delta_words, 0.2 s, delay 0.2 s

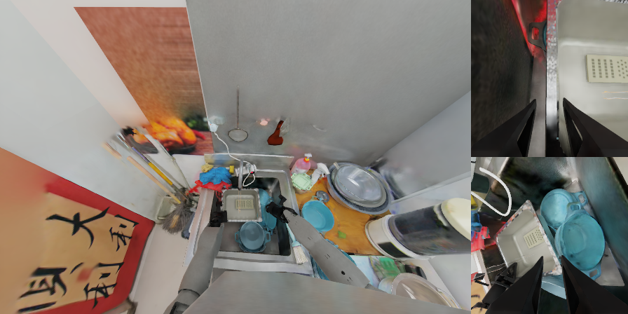R 223 907 279, -26 85 46, 78 46 -42, 29. L -100 1019 277, 7 82 56, 100 -9 1, 45. Base. Camera 1159, 0 79 62, 100 0 0

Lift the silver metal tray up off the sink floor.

R right 0 tipaway 0 close 1 L right 4 down 4 away 5 tipaway 0 close 19 B500500500
